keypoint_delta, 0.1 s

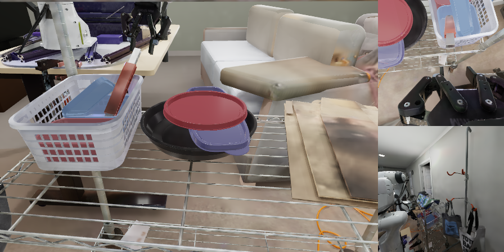R -129 143 684, -13 86 -49, -98 -4 20, 49. Camera 285, 0 49 87, 100 -1 0

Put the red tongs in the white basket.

R500496514493495493503497495
